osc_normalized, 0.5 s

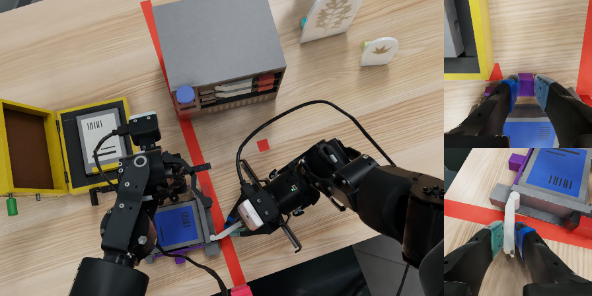R 173 -30 14, -18 84 -51, 98 21 1, 8. L 288 48 20, 13 -2 -99, -12 -99 0, 15. Camera 137 -2 817, 21 -8 -98, -35 -94 0

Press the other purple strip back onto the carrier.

[0.000, 0.000, 0.000, 0.000, 0.000, 0.000, 1.00, -0.019, -0.004, 0.006, -0.005, 0.002, -0.016, 1.00]
